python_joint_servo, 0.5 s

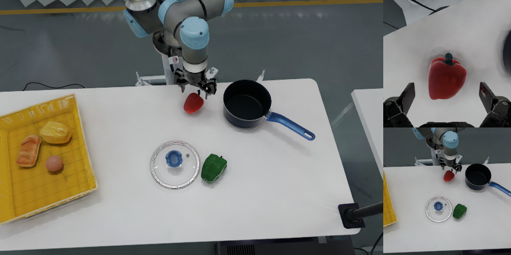R joints 149 -83 -134 -53 90 232, 299 243 80, 0 0 -100, -14 99 0, 89. Camera 781 494 895, -39 -22 -90, -46 89 -1
arm.servo_j([2.609, -1.452, -2.335, -0.928, 1.572, 4.050])
arm.gripper.move(0.089)

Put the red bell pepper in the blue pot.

arm.servo_j([2.609, -1.525, -2.391, -0.798, 1.573, 4.050])
